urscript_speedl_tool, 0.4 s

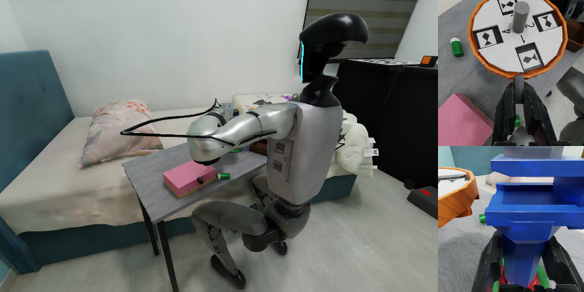R 61 380 822, -98 5 20, 20 -3 98, 40. L 32 327 639, 12 66 74, 99 -1 -15, 10. Camera 563, 0 49 87, 100 0 0

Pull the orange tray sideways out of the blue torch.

speedl(in_tool([0.000, -0.002, 0.000, 0.00, 0.00, 0.00]), a=5) # right
rq_move(255) # right
speedl(in_tool([-0.008, 0.001, -0.007, 0.00, 0.00, 0.00]), a=5) # left
rq_move(254) # left
